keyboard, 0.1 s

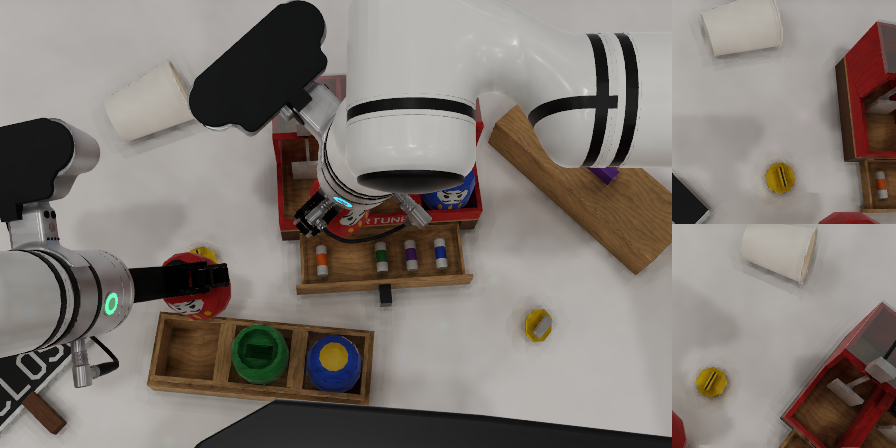R 1 607 261, -11 96 28, 71 -12 69, 52. L -128 612 185, 23 92 33, 96 -26 5, 52. Camera 764, 0 93 36, 100 0 0

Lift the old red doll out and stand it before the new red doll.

R> a6 f4 w4 k1 e10 j2 x41 L> x41
